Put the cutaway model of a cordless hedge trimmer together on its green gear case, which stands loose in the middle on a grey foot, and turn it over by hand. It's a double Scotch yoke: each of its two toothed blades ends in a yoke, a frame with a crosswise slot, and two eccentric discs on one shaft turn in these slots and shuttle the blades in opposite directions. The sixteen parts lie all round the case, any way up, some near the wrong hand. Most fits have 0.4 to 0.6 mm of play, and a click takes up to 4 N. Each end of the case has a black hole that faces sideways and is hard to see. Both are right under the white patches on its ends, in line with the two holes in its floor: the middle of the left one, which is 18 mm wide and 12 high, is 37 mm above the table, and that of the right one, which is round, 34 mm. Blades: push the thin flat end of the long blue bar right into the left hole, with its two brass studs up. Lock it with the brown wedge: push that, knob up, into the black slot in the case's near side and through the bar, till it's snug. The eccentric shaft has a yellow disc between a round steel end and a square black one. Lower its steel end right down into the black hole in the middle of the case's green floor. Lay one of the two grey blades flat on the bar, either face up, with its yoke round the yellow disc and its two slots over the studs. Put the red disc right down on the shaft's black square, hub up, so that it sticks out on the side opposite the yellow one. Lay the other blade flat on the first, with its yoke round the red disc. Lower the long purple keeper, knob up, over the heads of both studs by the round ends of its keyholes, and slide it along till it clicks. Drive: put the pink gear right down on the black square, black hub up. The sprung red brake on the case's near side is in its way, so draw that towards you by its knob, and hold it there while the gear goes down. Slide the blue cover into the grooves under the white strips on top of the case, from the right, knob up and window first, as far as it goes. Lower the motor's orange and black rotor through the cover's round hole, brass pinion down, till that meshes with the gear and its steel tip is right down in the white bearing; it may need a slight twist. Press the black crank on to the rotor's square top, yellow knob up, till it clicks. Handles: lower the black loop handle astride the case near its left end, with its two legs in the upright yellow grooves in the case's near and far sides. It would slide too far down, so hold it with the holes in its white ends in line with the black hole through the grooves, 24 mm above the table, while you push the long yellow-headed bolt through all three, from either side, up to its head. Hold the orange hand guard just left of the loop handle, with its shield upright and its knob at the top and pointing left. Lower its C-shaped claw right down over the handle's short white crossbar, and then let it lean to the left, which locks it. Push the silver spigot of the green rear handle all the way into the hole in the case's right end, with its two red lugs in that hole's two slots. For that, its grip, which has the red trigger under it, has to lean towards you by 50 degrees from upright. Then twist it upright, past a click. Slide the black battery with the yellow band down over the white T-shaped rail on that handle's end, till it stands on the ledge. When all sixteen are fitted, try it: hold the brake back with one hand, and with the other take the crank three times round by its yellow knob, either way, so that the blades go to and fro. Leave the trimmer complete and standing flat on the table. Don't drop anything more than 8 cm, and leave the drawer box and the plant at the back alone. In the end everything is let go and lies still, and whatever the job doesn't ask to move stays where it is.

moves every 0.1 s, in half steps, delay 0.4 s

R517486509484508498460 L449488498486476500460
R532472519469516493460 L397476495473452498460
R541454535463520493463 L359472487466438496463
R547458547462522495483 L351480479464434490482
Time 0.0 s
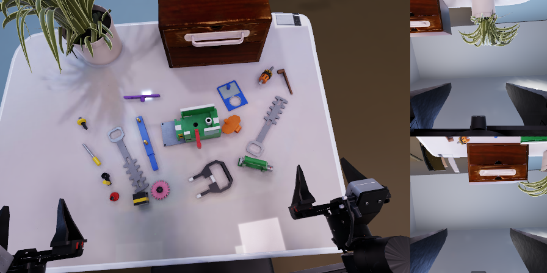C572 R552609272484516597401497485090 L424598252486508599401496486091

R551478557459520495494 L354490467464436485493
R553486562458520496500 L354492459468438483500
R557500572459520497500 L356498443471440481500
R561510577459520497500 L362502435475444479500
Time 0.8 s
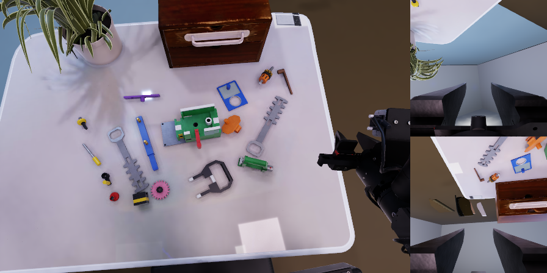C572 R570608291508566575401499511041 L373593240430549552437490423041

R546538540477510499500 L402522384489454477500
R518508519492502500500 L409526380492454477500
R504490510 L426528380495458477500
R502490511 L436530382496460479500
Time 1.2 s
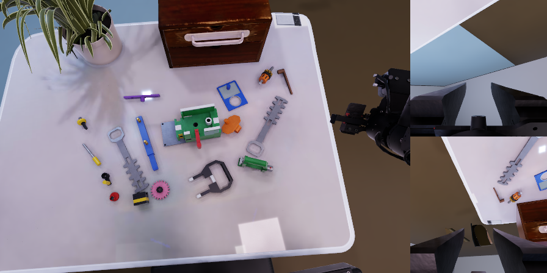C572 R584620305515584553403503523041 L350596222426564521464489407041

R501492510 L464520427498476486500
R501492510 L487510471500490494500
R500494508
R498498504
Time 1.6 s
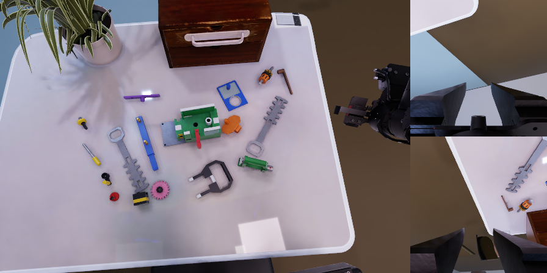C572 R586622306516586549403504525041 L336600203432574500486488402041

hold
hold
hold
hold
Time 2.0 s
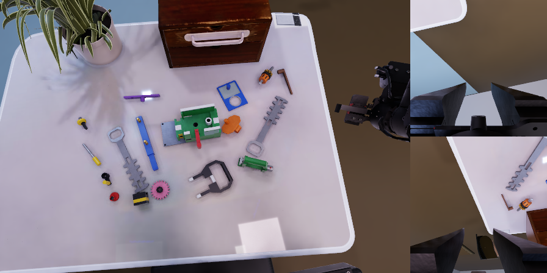C572 R587621307516586549403505524041 L333603196436577494493487401041

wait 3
L497514544486528494500
L495528588471556486500
L501542623461580482500
L510548628457586483500
L522552628457588486500
L529554630457590486500
L540556627458590487500
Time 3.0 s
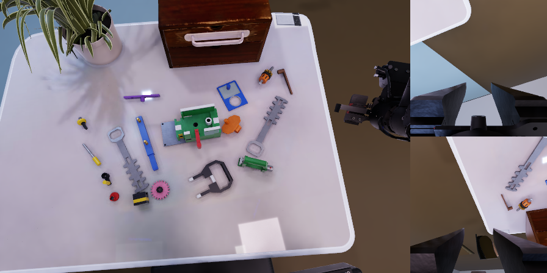C572 R586621307516586549403505524041 L331605207439579501472479406041

L549556625459592489500
L559558621461592490500
L566560619464594490500
L577562614465594492500
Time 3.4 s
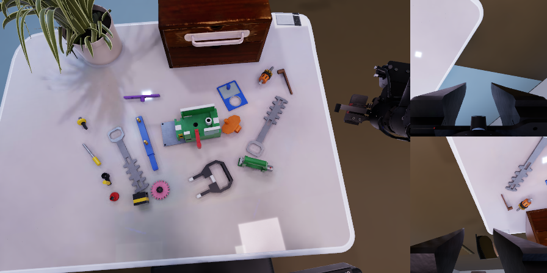C572 R586621307516586549403505524041 L334614232449585511426463443041

L587564610465596492500
L597564603466596493500
L603564598469596493500
L612566590470596495500
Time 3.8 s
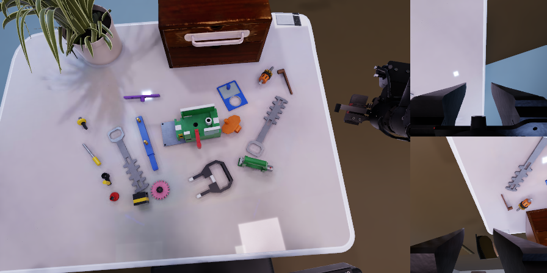C572 R586621307516586549403505524041 L344624256462591517408461501041

L619566583470596495500
L628568572470598495500
L632568565472598493500
L638568554473598495500
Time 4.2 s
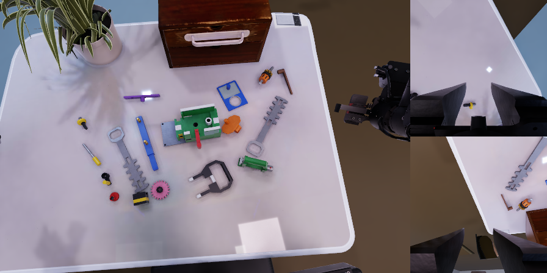C572 R586621307516586549403505524041 L361635277474595518426469559041

L643568544473598495500
L648568531475598494500
L649568521475598494500
L653566507475598494500
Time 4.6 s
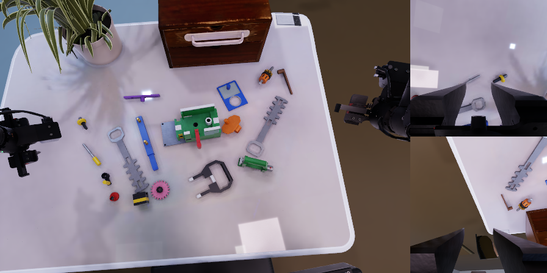C572 R586621307516586549403505524041 L384647293486598516473481594041

L654566498475598494500
L655564483476598492500
L654564473478598494500
L627574466479584495500
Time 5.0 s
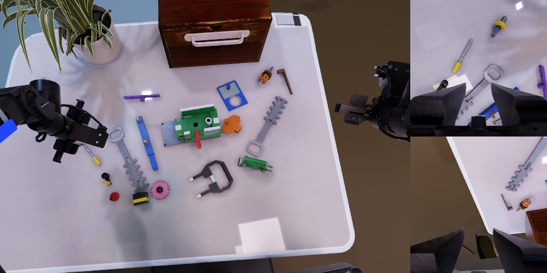C572 R586621307516586549403505524041 L411658301495599509533493594041

L602586462482570495500
L551560466486540497500
L519526477490518498500
L500504486494504500500
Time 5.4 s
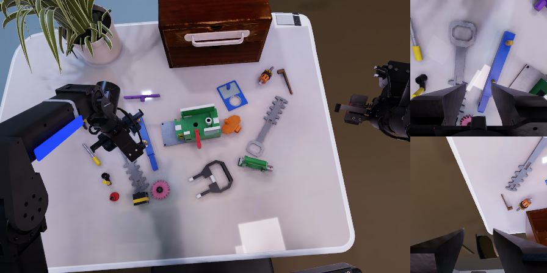C572 R586621307516585549403505524041 L442671302501600500584499555041

L498504483493502501500
L498506480493502501500
L498506480492502500500
L498504483493502501500
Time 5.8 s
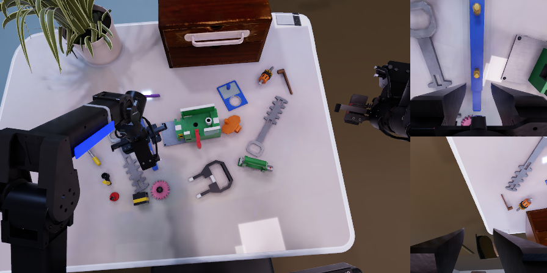C572 R586621307516585549403505524041 L449678299502600497592499540041

L500502489
L500502494
L500502494
L500502497
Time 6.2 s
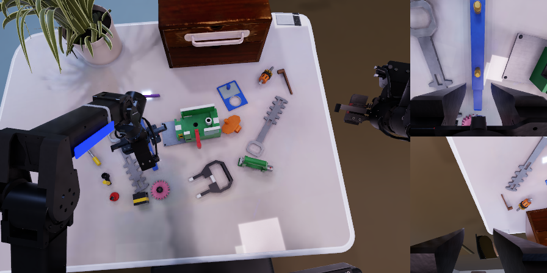C572 R586621307516585549403505524041 L448678298502600494592501539041

hold
hold
hold
hold
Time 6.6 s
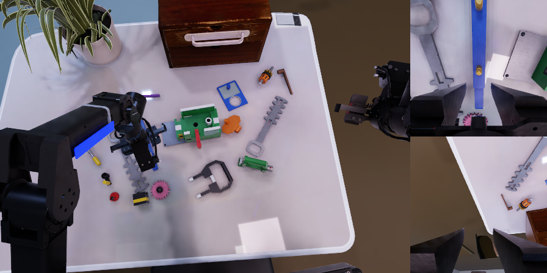C572 R586621307516585549403505524041 L448679297502600493592501539041

L501514501
L501524501
L501528501
L501518504
L500512506
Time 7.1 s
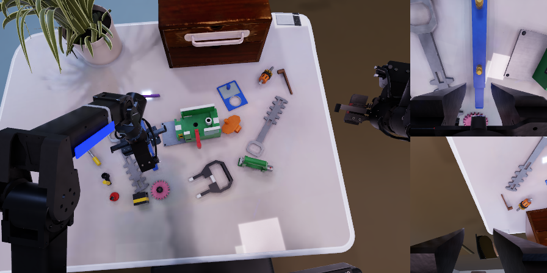C572 R586621307516585549403505524041 L448679297502600493592501539041

L500514506
L500516503
L500516503
L500516503
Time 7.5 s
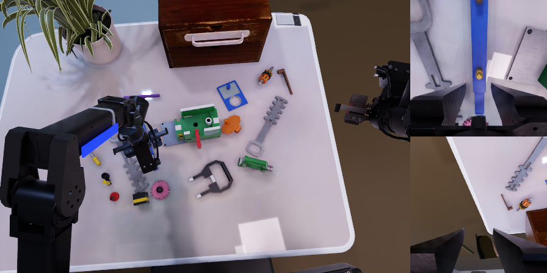C572 R586621307516585549403505524041 L449683297502600492592502539041

L500514503
L501508504
L501502504
L501500504
